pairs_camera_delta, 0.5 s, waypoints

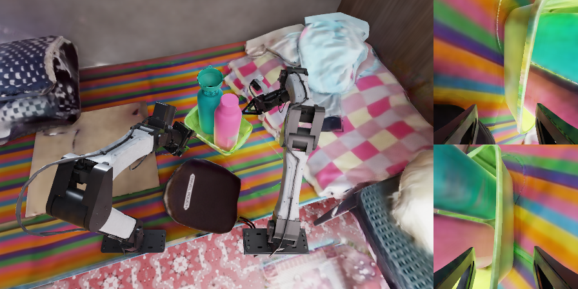R 125 -138 949, -80 28 54, 47 -28 84, 56. L -99 -15 867, 45 6 89, 50 -85 -19, 56. Camera 847, 2 -50 -86

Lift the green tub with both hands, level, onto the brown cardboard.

R: position x=-47 y=+10 z=+21 rotation rx=-5.3 ry=+1.4 rz=+0.3 grip=-11 | L: position x=+33 y=-15 z=+47 rotation rx=+0.3 ry=-0.1 rz=+0.5 grip=-10
